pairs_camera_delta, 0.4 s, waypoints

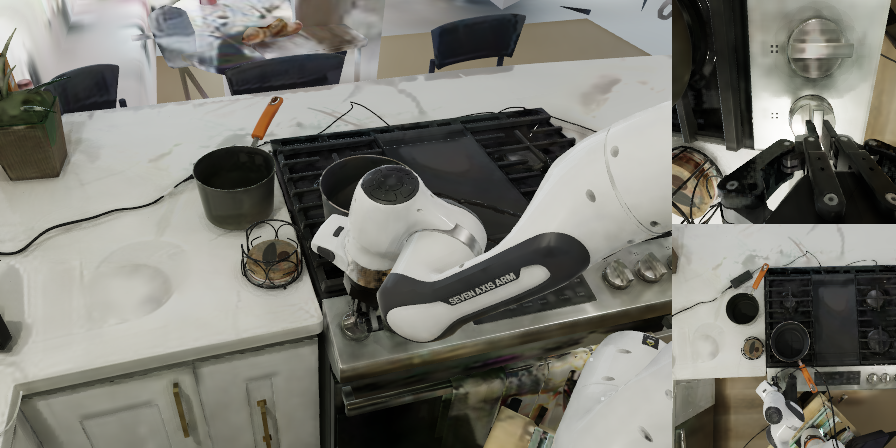R 39 157 958, -7 59 80, 25 79 -56, 11. Camera 757, 1 -78 -62

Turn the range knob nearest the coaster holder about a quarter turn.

rotation rx=+0.0 ry=-0.3 rz=-0.4 grip=-8
